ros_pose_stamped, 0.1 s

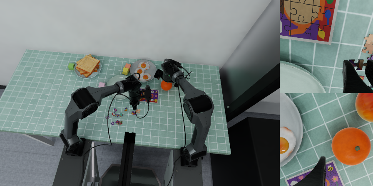R 404 -168 101, 23 -10 -97, -40 -92 0, 99. L 266 14 51, 1 -2 -100, -99 -13 -1, 23. Camera -153 -37 979, 46 3 -89, 9 -100 2
right_pose: {position: {x: 0.4037, y: -0.1677, z: 0.1008}, orientation: {x: 0.971, y: -0.201, z: 0.124, w: 0.026}}
right_gripper: {position: 0.0989}
left_pose: {position: {x: 0.2664, y: 0.0136, z: 0.0509}, orientation: {x: 0.750, y: -0.661, z: 0.011, w: 0.002}}
left_gripper: {position: 0.0229}

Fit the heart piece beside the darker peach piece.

right_pose: {position: {x: 0.4038, y: -0.1677, z: 0.1007}, orientation: {x: 0.971, y: -0.201, z: 0.124, w: 0.026}}
right_gripper: {position: 0.0998}
left_pose: {position: {x: 0.2687, y: -0.0017, z: 0.0404}, orientation: {x: 0.670, y: -0.742, z: 0.003, w: -0.001}}
left_gripper: {position: 0.0212}
